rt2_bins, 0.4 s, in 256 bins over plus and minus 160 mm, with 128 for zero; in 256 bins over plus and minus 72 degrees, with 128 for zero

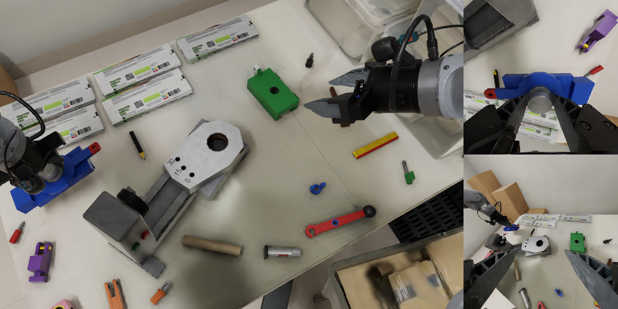R 376 -277 302, 66 47 -59, 37 -88 -29, 82. L 571 187 107, 13 -15 -98, -12 98 -17, 40. Camera 117 23 809, 41 -21 -89, -47 -89 0

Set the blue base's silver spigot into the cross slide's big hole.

0 136 174 130 139 136 131 2 124 125 144 115 137 140 254
